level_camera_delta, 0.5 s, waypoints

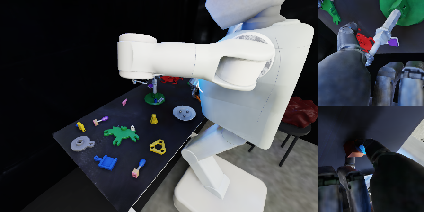R 278 610 884, 8 95 -29, 97 -1 23, 10, tips -42 -85 197, -42 -104 197, -26 -76 100, -5 -78 93, 13 -85 83. L -45 441 843, 33 92 23, -81 15 57, 96, tips -57 45 197, -61 158 196, -25 77 99, -4 79 94, 15 84 84. Camera 622, 0 62 79, 100 0 0

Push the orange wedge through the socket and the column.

R500475500500500500490t500501500 L503518502509496497489t502506501i503493502
